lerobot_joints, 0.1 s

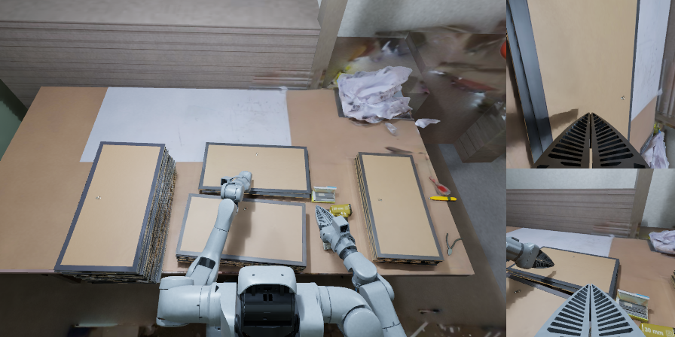R joints -116 -28 38 -160 46 -32 1, 399 -249 279, 87 26 -42, 28 -96 0, 0. L joints 38 -1 19 -93 -98 -9 60, 660 33 97, 66 -23 -72, 73 -7 68, 0. Camera -92 50 1379, 53 -2 -85, 0 -100 3
{"right_j1.pos": -115.5, "right_j2.pos": -28.5, "right_j3.pos": 38.1, "right_j4.pos": -159.7, "right_j5.pos": 46.0, "right_j6.pos": -32.4, "right_j7.pos": 1.0, "right_grip.pos": 0, "left_j1.pos": 38.3, "left_j2.pos": -1.3, "left_j3.pos": 18.6, "left_j4.pos": -93.3, "left_j5.pos": -97.5, "left_j6.pos": -8.5, "left_j7.pos": 60.2, "left_grip.pos": 0}

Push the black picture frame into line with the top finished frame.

{"right_j1.pos": -115.5, "right_j2.pos": -28.5, "right_j3.pos": 38.1, "right_j4.pos": -159.7, "right_j5.pos": 46.0, "right_j6.pos": -32.4, "right_j7.pos": 1.0, "right_grip.pos": 0, "left_j1.pos": 40.6, "left_j2.pos": -0.8, "left_j3.pos": 18.4, "left_j4.pos": -96.5, "left_j5.pos": -97.8, "left_j6.pos": -8.2, "left_j7.pos": 59.0, "left_grip.pos": 33}
